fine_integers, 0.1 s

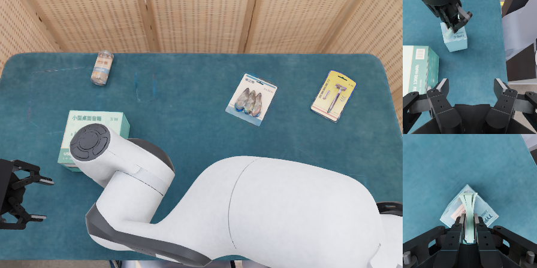R 369 197 108, -4 0 -100, -86 51 4, 11. L 306 364 217, 2 -42 -91, -100 -6 0, 67. Camera 243 8 859, 37 2 -93, 8 -100 1
36880,19656,10821,15424,-26998,-349,1101,30599,36372,21669,20390,-19247,4497,6747

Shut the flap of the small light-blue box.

36965,19961,10637,15462,-27107,-510,0,30613,36371,21704,20391,-19253,4510,6755
